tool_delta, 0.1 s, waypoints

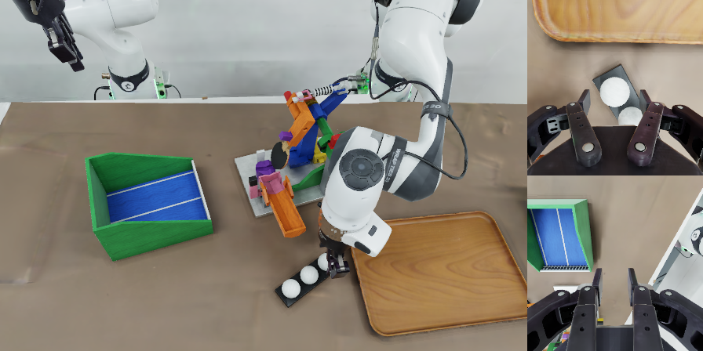R -365 556 674, 13 99 4, -32 0 95, 29. L 162 853 381, 0 100 1, 14 1 -99, 62. Camera 896, 2 82 58, 100 -2 0

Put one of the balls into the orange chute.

R501500500500500500501 L501500514499501501501
